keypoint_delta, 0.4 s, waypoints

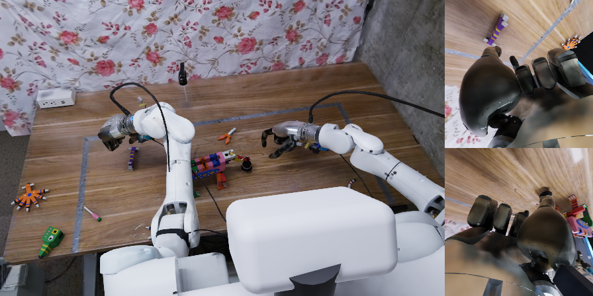R 159 965 752, -49 86 -15, 33 2 -94, 39, tips -1 -146 240, 0 -196 241, 9 -149 145, 31 -152 139, 49 -153 126. L -328 927 762, 0 99 15, -100 0 1, 25, tips -32 154 225, -31 187 222, -17 158 128, 3 162 122, 21 171 111. Camera 1060, 0 78 62, 100 0 0

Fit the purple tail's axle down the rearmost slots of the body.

R500500500498500504501501495t500500500i500500500 L498609515495499500504499500t500500500i500500500r500500500
